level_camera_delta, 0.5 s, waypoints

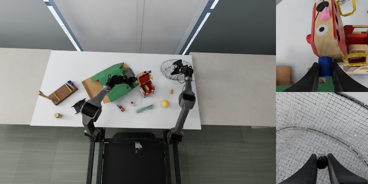R 389 1056 587, -12 84 52, 88 -15 44, 15. L -1 944 431, 64 68 36, 48 1 -88, 20. Camera 1108, 3 95 32, 100 -3 0

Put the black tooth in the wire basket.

R500513501500500500521 L501501498499502501480
